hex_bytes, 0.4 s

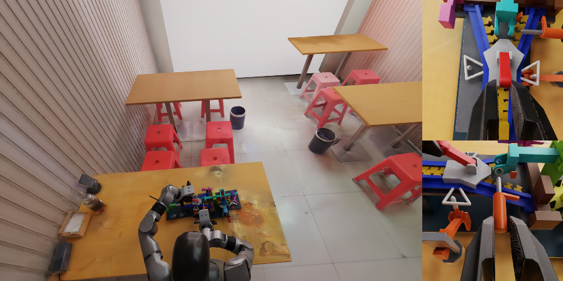R -70 998 366, -11 48 87, 99 -4 14, 11. L -140 972 431, 56 82 11, 20 -1 -98, 10. Camera 1085, -2 74 67, 100 3 0

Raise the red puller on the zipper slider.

800800800800800800FFF8448057F8800800800E7C
